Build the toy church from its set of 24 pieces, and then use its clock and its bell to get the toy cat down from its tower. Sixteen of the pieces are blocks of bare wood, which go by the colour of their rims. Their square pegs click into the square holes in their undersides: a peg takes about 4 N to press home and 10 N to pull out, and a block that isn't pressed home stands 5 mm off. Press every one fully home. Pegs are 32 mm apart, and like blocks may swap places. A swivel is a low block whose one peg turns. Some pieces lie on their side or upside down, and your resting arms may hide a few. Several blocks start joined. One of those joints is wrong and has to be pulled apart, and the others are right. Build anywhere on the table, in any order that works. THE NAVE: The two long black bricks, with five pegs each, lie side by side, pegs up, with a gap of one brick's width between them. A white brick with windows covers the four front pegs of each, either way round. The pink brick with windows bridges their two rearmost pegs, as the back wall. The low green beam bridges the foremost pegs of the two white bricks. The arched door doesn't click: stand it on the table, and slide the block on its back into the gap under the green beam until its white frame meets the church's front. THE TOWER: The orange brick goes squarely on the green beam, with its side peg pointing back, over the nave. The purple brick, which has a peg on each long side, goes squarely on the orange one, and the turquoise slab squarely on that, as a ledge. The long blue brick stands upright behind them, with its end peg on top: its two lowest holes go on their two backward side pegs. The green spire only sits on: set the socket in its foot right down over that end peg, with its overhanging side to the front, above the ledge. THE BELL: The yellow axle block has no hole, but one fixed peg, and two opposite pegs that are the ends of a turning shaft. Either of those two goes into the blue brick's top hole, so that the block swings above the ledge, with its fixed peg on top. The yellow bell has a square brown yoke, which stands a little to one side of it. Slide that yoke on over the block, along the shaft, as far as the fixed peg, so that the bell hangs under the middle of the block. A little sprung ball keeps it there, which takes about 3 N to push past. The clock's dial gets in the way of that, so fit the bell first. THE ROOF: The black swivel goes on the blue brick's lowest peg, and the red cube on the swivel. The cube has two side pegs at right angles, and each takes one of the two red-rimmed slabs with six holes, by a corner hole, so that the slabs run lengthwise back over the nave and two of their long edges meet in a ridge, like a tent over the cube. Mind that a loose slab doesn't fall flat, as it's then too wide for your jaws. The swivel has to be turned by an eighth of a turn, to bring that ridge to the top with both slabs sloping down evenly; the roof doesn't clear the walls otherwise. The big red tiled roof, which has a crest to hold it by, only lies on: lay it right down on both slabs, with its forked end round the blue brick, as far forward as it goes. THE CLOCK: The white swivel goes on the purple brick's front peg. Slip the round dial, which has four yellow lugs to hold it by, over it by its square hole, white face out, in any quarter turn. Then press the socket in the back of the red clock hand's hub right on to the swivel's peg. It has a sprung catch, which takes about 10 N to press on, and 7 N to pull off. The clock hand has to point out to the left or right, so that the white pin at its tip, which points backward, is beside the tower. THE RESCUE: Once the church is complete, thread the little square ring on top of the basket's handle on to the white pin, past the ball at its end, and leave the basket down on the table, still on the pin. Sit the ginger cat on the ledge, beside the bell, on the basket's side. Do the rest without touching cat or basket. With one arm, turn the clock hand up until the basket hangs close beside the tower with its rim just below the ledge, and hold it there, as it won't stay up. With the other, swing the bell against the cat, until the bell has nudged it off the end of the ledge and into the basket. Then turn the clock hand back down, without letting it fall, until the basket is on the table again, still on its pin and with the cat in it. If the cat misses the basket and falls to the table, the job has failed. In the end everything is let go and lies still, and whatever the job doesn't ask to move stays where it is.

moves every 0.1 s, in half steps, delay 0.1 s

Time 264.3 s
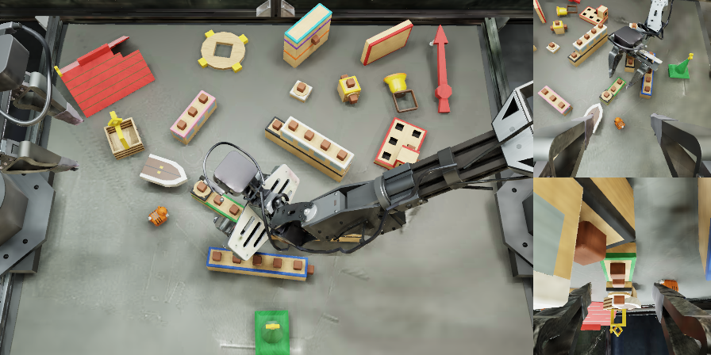C567 R481702325440570538447500415055 L441642324571570500493507599054

R497524508
R497526506
R499526507
R499526507
